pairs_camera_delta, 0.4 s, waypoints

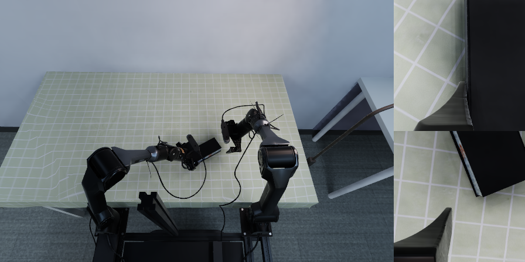R 139 49 997, -39 45 80, -14 -89 43, 100. L -18 125 1003, 43 21 88, 50 75 -43, 72. Camera 957, 2 -50 -87

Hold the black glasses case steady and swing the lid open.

R: position x=+0 y=+0 z=+0 rotation rx=+0.0 ry=+0.1 rz=-0.1 | L: position x=-5 y=+1 z=+2 rotation rx=+0.1 ry=-0.7 rz=+0.1 grip=-15
